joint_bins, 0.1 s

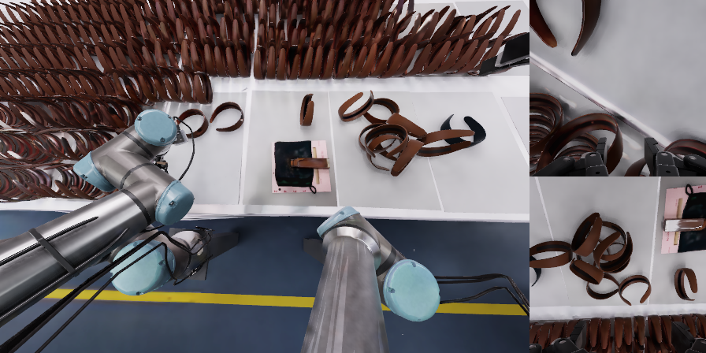R joints 45 -126 110 -95 -71 -41, 374 -368 431, 48 -1 -88, 1 100 0, 87. L joints 61 -108 147 -116 -53 -155, 340 448 110, 14 62 -78, -82 -37 -44, 42. Camera 107 6 644, 29 5 -95, 7 -100 -3

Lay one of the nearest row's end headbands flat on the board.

128 128 128 128 128 128 254 112 119 127 157 126 109 122
